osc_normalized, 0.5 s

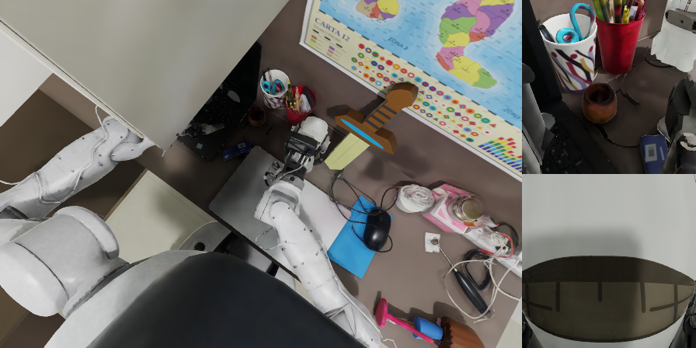R 504 72 132, 98 19 -7, 20 -98 1, 80. L 383 307 185, 82 -57 -5, -57 -82 0, 81. Camera 202 30 856, 16 12 -98, 59 -81 0

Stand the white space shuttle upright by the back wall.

[0.092, 0.010, -0.053, -0.004, -0.008, 0.000, 0.34, 0.000, 0.000, 0.000, 0.000, 0.000, 0.000, -0.35]
